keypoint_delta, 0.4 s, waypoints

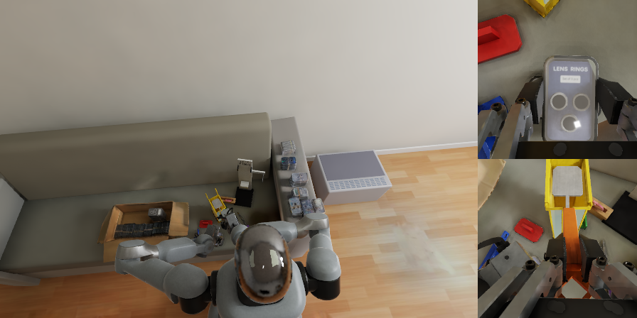R -114 1316 494, -32 75 58, 88 0 48, 14. L -170 1498 440, 12 90 41, 95 1 -31, 52. Camera 1534, -2 83 56, 100 3 0

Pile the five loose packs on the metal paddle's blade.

R500500500512500507488500493 L499501500515500494485500504
